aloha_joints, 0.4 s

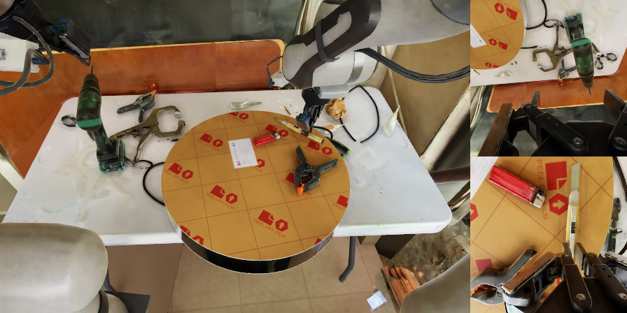R joints 16 11 1 -128 2 138 137, 515 -139 111, -2 3 -100, 85 -52 -3, 14. L joints 5 -62 6 -158 1 127 8, 354 361 396, 50 0 -87, -2 100 -1, 88. Camera -116 -4 694, 66 7 -75, 10 -100 -1
[0.082, -1.084, 0.107, -2.763, 0.016, 2.209, 0.132, 1.00, 0.274, 0.192, 0.025, -2.234, 0.031, 2.414, 2.399, 0.16]

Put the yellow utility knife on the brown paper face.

[0.082, -1.084, 0.107, -2.763, 0.016, 2.209, 0.132, 1.00, 0.283, 0.238, 0.014, -2.204, -0.014, 2.429, 2.424, 0.00]
